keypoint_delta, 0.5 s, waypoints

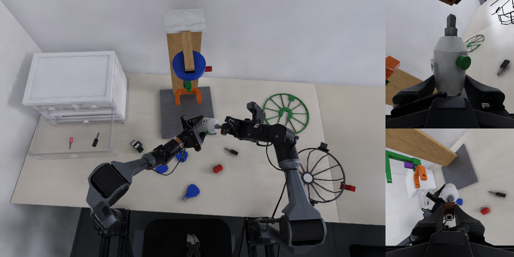R 141 808 328, -60 71 38, 69 69 -21, 22. L 59 908 383, 70 23 67, 39 67 -64, 58. Camera 1088, 2 93 37, 100 -2 0

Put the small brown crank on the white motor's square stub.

R495513503516512501485482510 L500500500484472527516528473
